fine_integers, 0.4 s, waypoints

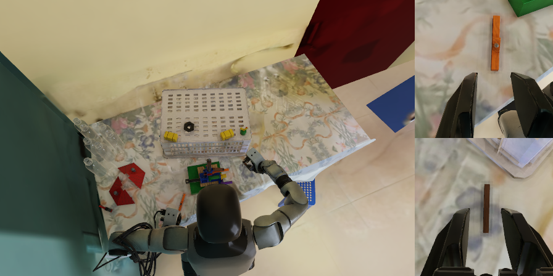R 329 -186 60, 42 34 -84, 60 -80 -2, 27. L 120 171 53, 68 -21 -70, -29 -96 0, 30. Camera -43 47 1163, 43 -3 -90, -6 -100 0
32911,-18601,6024,-26978,-9001,-7768,2735,12049,17140,5258,27643,-4066,11566,3013

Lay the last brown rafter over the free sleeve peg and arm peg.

31938,-19622,5046,-27402,-9024,-7155,2726,11534,16829,4640,27449,-4485,11516,2984
